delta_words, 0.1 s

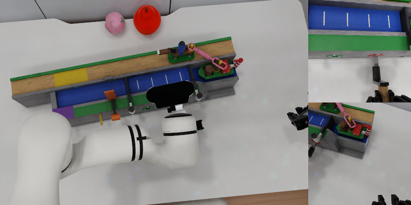R 345 760 169, -18 94 29, 86 0 52, 19. L 85 850 152, 12 97 22, 97 -17 20, 17. Camera 932, 0 97 25, 100 0 0

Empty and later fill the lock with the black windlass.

R right 0 close 1 L left 1 up 1 away 7 tipaway 0 close 17
